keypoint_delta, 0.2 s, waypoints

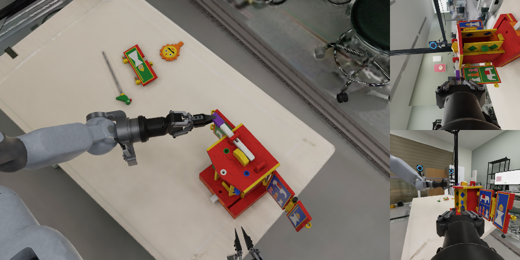R 111 1212 281, -24 9 97, 97 0 24, 16. L 45 1125 552, 99 0 16, 0 100 1, 13. Camera 1335, 0 91 42, 100 0 0

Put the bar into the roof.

R500500500504500501496500499 L511500486500486500499513501
